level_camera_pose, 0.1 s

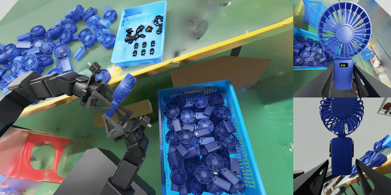R -259 447 190, -42 -69 59, 9 62 78, 71. L -235 417 210, 83 40 -39, -6 -63 -77, 47. Camera 561, -25 86 44, 96 28 0
R435612297458431559509562578071 L441604302583540461494437423047

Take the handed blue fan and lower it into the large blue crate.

R434611298458431559509562578030 L441604303583540461493437422004
